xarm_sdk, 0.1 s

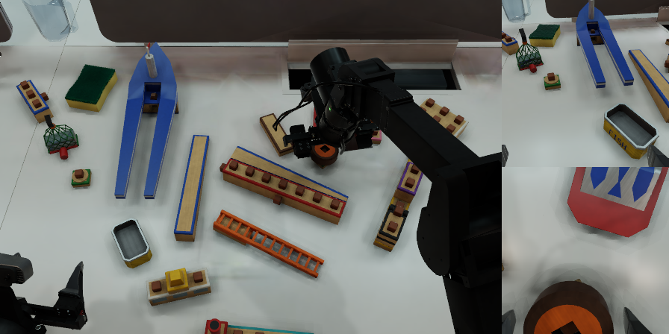R 518 -130 32, 25 5 -97, 21 -98 1, 71. L 240 278 122, 95 -11 -28, -11 -99 0, 89. Camera -3 -8 719, 57 2 -82, 3 -100 0
right.set_servo_cartesian([517.6, -130.3, 32.3, 179.6, -15.0, 12.0])
right.set_gripper_position(677)
left.set_servo_cartesian([240.1, 277.8, 122.2, 179.3, -73.7, -5.7])
left.set_gripper_position(850)

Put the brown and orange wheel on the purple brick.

right.set_servo_cartesian([517.2, -131.5, 29.3, 179.5, -14.6, 12.1])
right.set_gripper_position(650)
left.set_servo_cartesian([240.2, 277.8, 122.3, 179.4, -73.7, -5.8])
